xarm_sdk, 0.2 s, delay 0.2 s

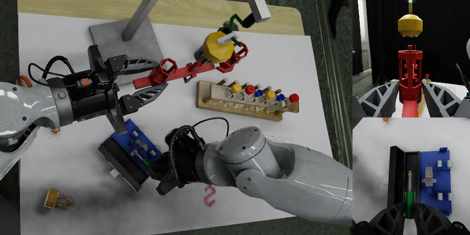R 248 -91 78, 13 37 -92, 64 -74 -21, 13. L 380 -45 269, 26 -96 0, -96 -26 0, 29. Camera 149 203 924, 22 -38 -90, -10 -93 37
right.set_servo_cartesian([248.3, -90.9, 78.0, -167.2, -19.3, 36.9])
right.set_gripper_position(140)
left.set_servo_cartesian([380.5, -44.7, 269.4, -172.1, -89.9, -82.6])
left.set_gripper_position(313)

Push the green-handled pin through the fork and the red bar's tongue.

right.set_servo_cartesian([248.7, -95.1, 86.8, -167.6, -19.4, 37.0])
right.set_gripper_position(0)
left.set_servo_cartesian([380.5, -44.6, 269.4, -210.7, -89.9, -43.9])
left.set_gripper_position(6)
